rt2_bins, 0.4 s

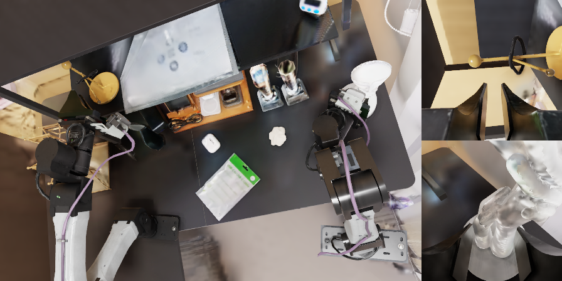R 389 -300 67, 88 -45 -14, -45 -89 -1, 51. L 302 358 377, 100 3 -9, -9 -1 -100, 18. Camera 20 -239 1083, 22 32 -92, 7 -95 -31

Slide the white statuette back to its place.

0 124 132 128 128 129 166 157 128 128 128 128 128 128 202
